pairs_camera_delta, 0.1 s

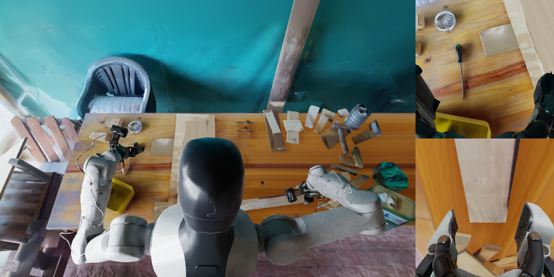R 512 310 1284, -1 55 83, -14 -83 54, 77. L -367 31 1145, 19 -34 92, 97 23 -11, 120. Camera 1263, 1 -55 -83

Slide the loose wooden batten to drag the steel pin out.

R: position x=+1 y=+6 z=+9 rotation rx=+0.0 ry=-0.1 rz=+0.0 grip=-2
